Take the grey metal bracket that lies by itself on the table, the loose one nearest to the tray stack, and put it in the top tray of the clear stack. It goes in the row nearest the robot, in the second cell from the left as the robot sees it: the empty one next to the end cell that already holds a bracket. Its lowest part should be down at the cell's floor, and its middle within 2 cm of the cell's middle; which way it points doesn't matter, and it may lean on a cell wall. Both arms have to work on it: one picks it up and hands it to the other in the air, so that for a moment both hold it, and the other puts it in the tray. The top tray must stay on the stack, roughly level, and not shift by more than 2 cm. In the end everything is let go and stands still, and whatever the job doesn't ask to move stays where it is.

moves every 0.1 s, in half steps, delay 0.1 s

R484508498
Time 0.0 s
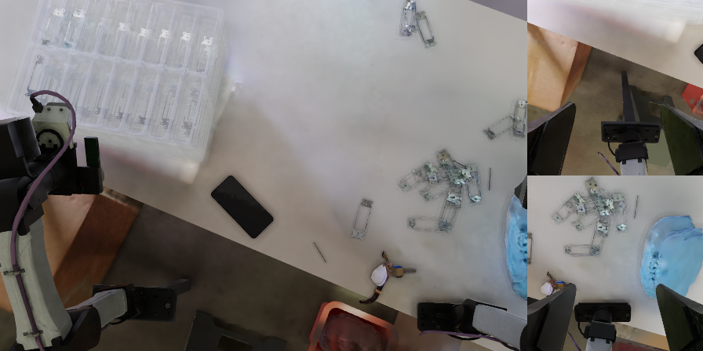C580 R637711280501589546600500496087 L415711287500589546600502496087

R467514496500502500500
R433530491502506500493
R410532488506510499493
R388542484512518497493
R380548489516526496500
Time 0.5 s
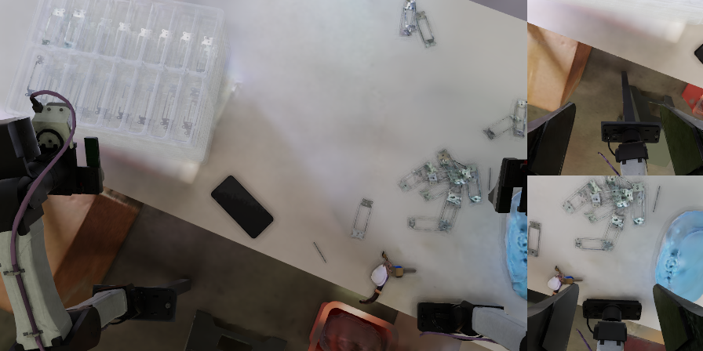C580 R624719278499591541600501500080 L415711287500589546600502496087

R377564494516534498494
R379568501516540498500
R384576507518546500494
R386580509520546500500
R389596512518546500495
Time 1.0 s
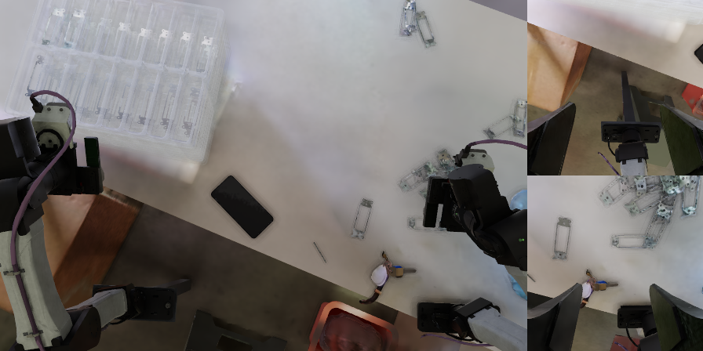C580 R596735272504591542600498494072 L415711287500589546600502496087

R391606512516544500500
R401606515516540502494
R409602514516536502500
R425592516517530504494
R437584515514524502500
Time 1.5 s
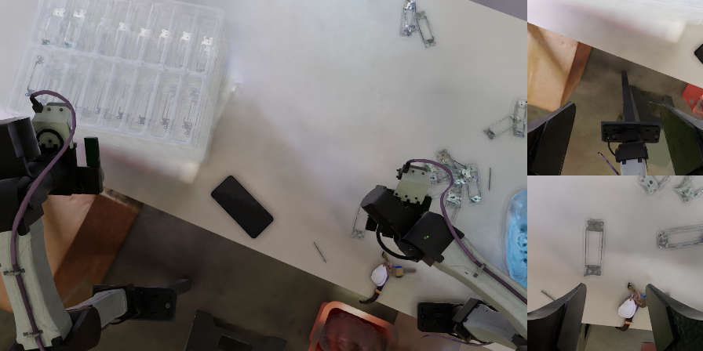C580 R574758270513590542597496478064 L415711287500589546600502496087

R453570513514518502495
R463560512512514501500
R477546509510510499494
R487534510508508497500
R497520506508506497500
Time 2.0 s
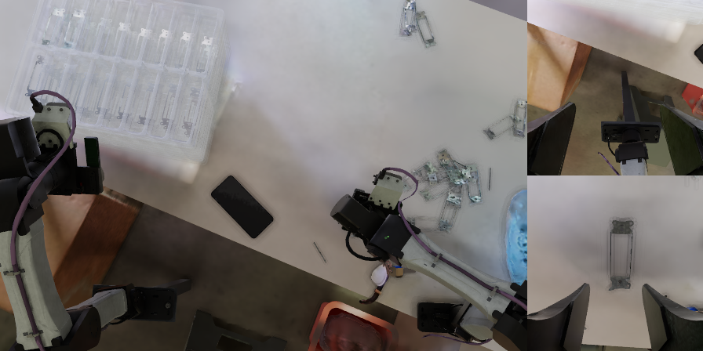C580 R565771270513589544596500471056 L415711287500589546600502496087

R505512506506504495500
R508508503505504493500
R510506501505504493500
R512506501503504492500
R512506499503502492500
